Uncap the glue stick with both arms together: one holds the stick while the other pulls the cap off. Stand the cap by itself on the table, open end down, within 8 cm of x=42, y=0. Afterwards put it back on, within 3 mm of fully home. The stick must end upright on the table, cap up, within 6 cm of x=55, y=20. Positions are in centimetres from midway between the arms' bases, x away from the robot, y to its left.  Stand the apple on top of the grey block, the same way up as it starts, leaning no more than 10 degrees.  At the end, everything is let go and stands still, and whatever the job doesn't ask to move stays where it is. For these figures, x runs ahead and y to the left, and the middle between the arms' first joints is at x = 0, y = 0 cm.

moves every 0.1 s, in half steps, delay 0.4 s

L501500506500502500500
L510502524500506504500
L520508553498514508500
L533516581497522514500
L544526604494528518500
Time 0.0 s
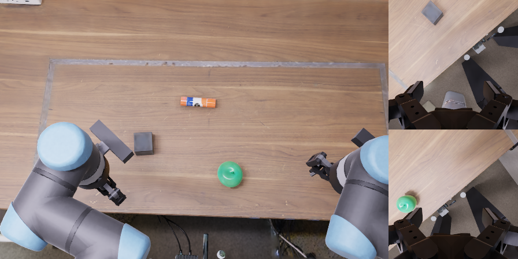C572 R571738291500600502573502431085 L448736294501600500573499431085

L559536621495532522500
L571552637493538523500
L583570644491542524500
L591592646491544527500
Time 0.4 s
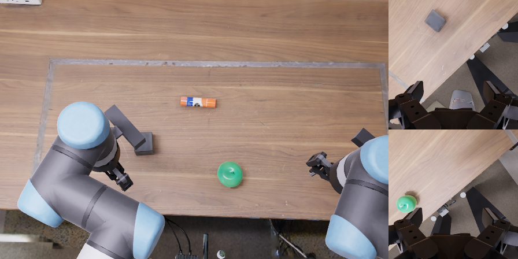C572 R571738291500600502573502431085 L452738304495600499566503425085

L598608642491544527500
L601624635491546527500
L601634624489544525500
L595642606488542526500
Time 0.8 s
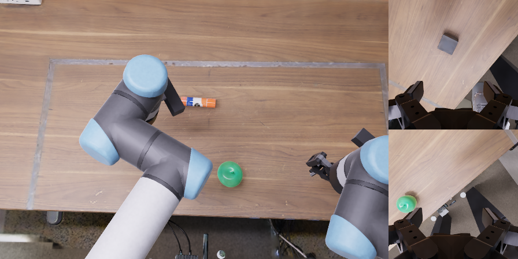C572 R571738291500600502573502431085 L466748329480598498545507411085

L584640589488538523500
L574632572489534521500
L561614554491528517500
L545590536494520513500
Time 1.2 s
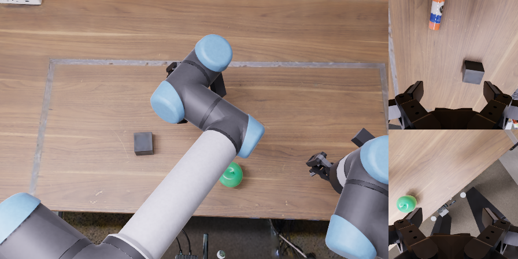C572 R571738291500600502573502431085 L484770354463593500517507402085

L526556519495512508500
L511526507498506504500
L503508501
L501504497
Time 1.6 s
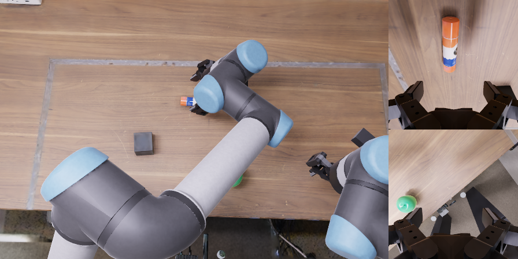C572 R571738291500600502573502431085 L497793367452588503496502400085

L501504497
L501504497
L499504498
hold
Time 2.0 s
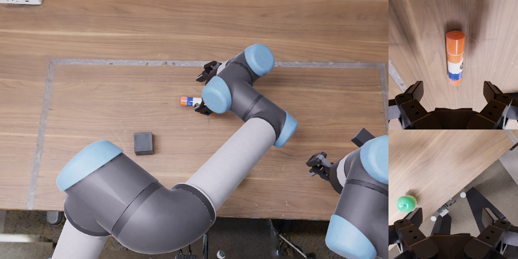C572 R571738291500600502573502431085 L499797369450587504492500400085

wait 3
L495508499500500500460
L489516497500500500460
L486520499500498500463
L486518499500498500478
L487514501500498500494
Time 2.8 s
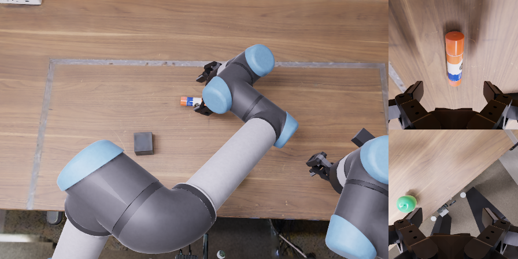C572 R571738291500600502573502431085 L499798369450587504492500400084

L488512500
L494512501
L496512500
L498512501
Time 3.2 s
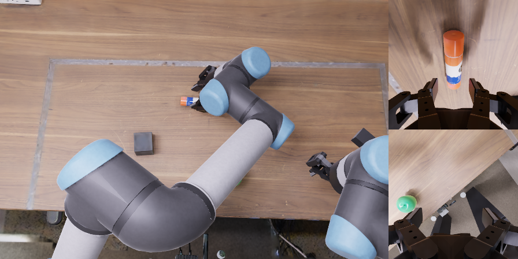C572 R571738291500600502573502431085 L497801368450587504492500400045

L498512501
L498512501
L498510501
L498508501
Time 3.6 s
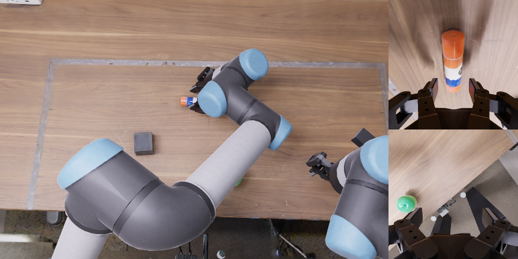C572 R571738291500600502573502431085 L497803368450587504493500400045

L498508501
L498508501
L498506501
L498506501
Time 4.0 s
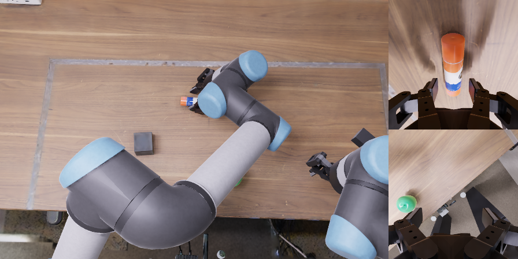C572 R571738291500600502573502431085 L497805369450587504493500400045

L498506501
L498506501
L497504499
L497506499
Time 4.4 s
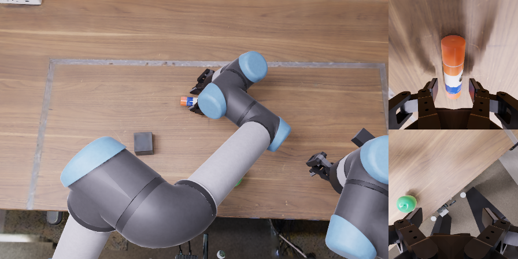C572 R571738291500600502573502431085 L497806369450587504493500400045

L498506501
L499506503
L498504501
L498504501
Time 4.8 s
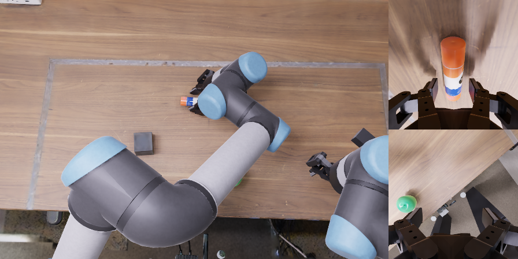C572 R571738291500600502573502431085 L497807368450587504493500400045

hold
hold
hold
hold
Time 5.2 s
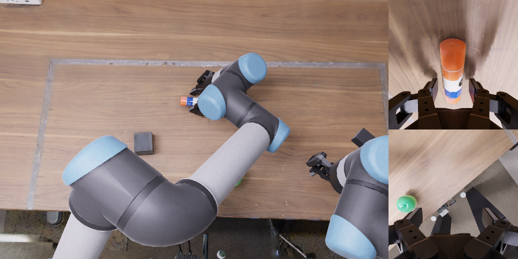C572 R571738291500600502573502431085 L496808368450587504493500400045

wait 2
L498498501
L500498500
L500498500500500500460
L500498500500500500460
L500498500500500500460
L500498500500500500473
L501498502500500500475
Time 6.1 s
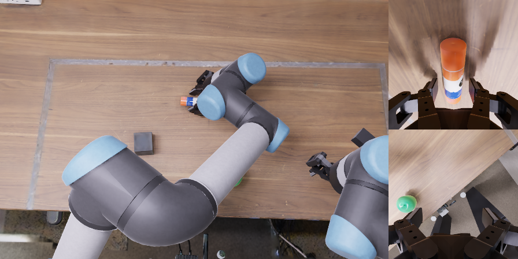C572 R571738291500600502573502431085 L496808369450587504493500400043

L501498502500500500475
L501498502500500500475
hold
hold
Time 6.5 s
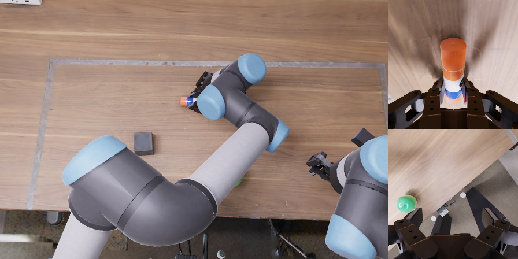C572 R571738291500600502573502431085 L496808369450587504493500400025

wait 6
L499488498
L496476498501500497490
L496466498
L497472499500500496490
L489480497502498487490
L481486495503496477490
L475486494504494472490
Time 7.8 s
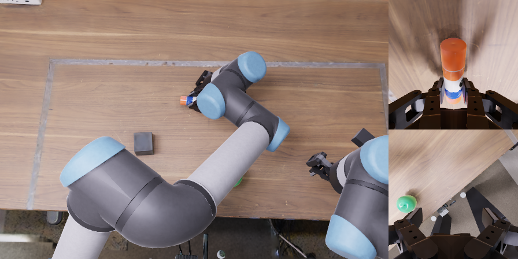C572 R571738291500600502573502431085 L496806368451587504493500400025

L474488492504494472490
L471492492503496470490
L471494492503496470490
L473494493503496470490
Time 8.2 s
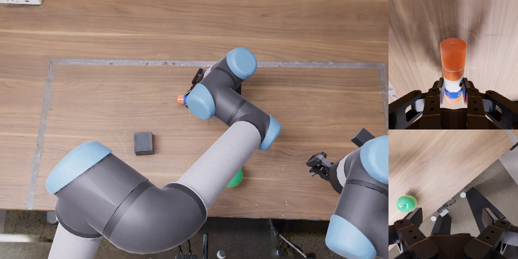C572 R571738291500600502573502431085 L493803368459591504494501400025

L471494492504494472490
L473494491504494472490
L473494491504496472490
L474494492503496470490
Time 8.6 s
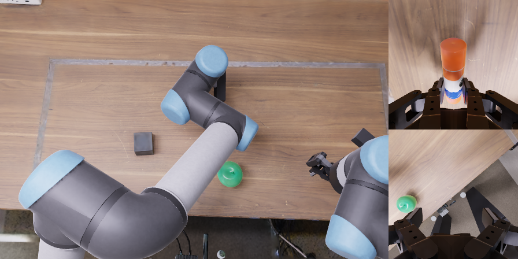C572 R571738291500600502573502431085 L488802367478598504499504400025

L473494493503496470490
L471494492503494470490
L471494492503494470490
L473494491504496472490
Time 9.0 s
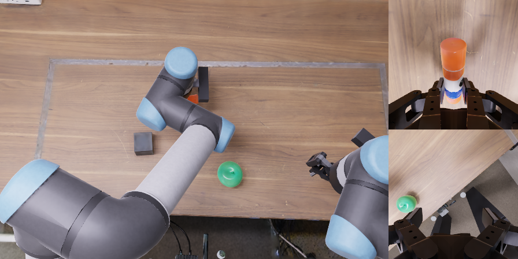C572 R571738291500600502573502431085 L483802365494600506502506400025

L473494491504496472490
L473494491504496472490
L473494491501494471490
L474494492503496470490
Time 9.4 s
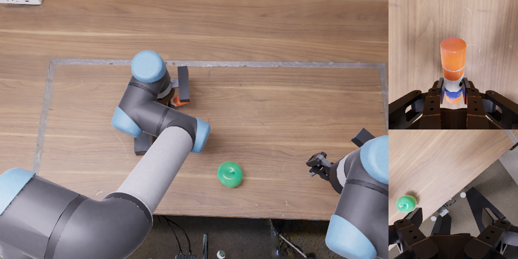C572 R571738291500600502573502431085 L478801364515599507507506400025

L471494492503496470490
L471496492504496472490
L472498489502494473490
L472500489501494471490
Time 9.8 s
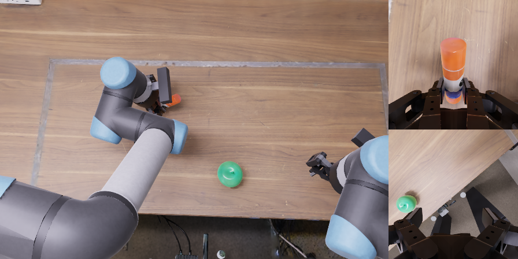C572 R571738291500600502573502431085 L473801363530595510511507401025

L473500491501496471490
L473500491503496470490
L472500489504496472490
L472500489502494473490
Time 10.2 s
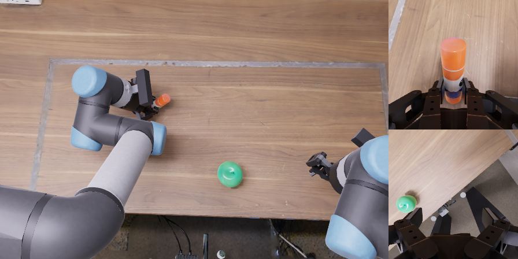C572 R571738291500600502573502431085 L468800362546588513515506401025

L473500491502496473490
L476500491501496474490
L476500491502496476490
L480502491500496481490
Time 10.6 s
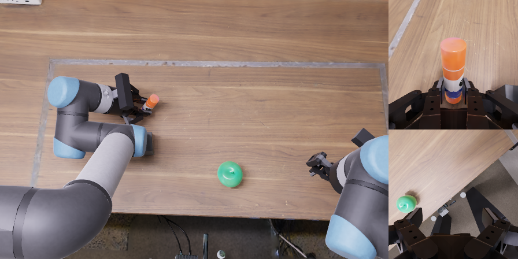C572 R571738291500600502573502431085 L462799360563576517520505402025

L483502491501496483490
L486502492501498483490
L486502492501498483490
L486502492501498486490
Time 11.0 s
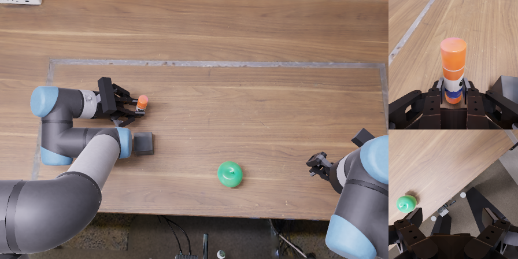C572 R571738291500600502573502431085 L458798359572566519523503403025

L487502494502498487490
L490502495501498490490
L493506497500498493490
L496508498
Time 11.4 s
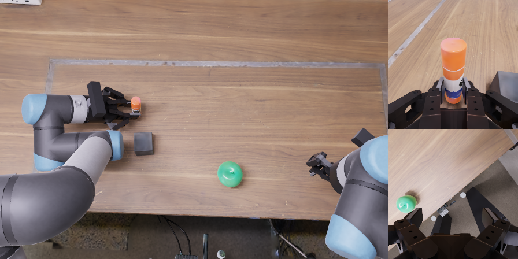C572 R571738291500600502573502431085 L456798358579558521524501403025

L498510497500500496490
L498508497
L499508498
L499508498501500497490
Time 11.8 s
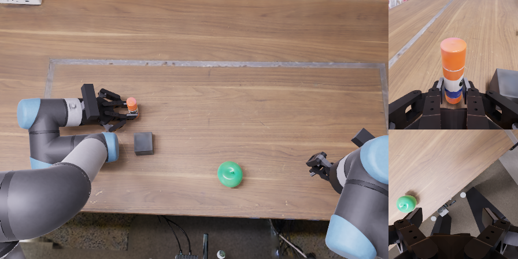C572 R571738291500600502573502431085 L454799358582553522526501403025

L499508498
L499506498
L499506498
L499506498501500497490
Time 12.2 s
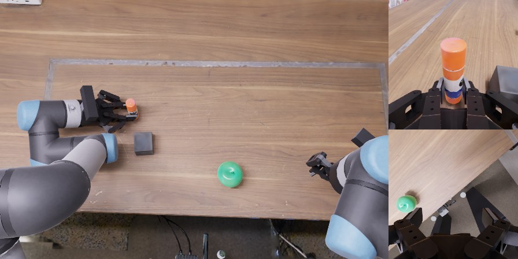C572 R571738291500600502573502431085 L453800358582552522526500403025

L499506498
L500504500
L500504500
L500506500
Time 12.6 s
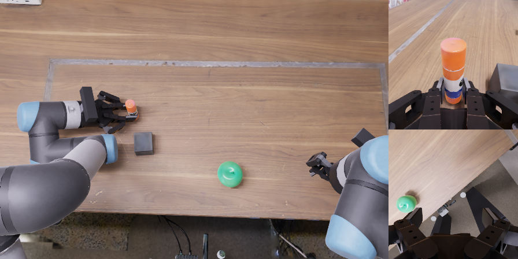C572 R571738291500600502573502431085 L453801357583551522526500403025

L500506500
L500506500
L500504500
hold
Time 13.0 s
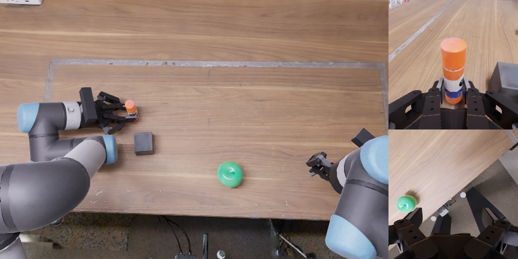C572 R571738291500600502573502431085 L453802357583550522526500403025

hold
hold
hold
R499498505
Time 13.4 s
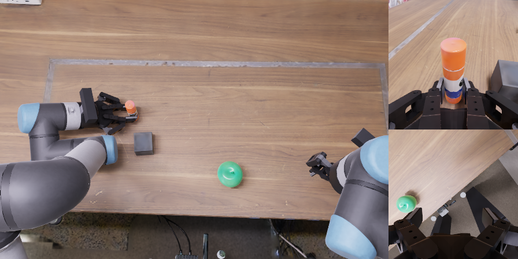C572 R571738291500600502573502431085 L453803357583550522526500403025

R495496519500502500500
R487490541500506500500
R477486563500510500500
R466486586500514500500
R449488606500516500500
R434494622500516500500
R412502633498518501500
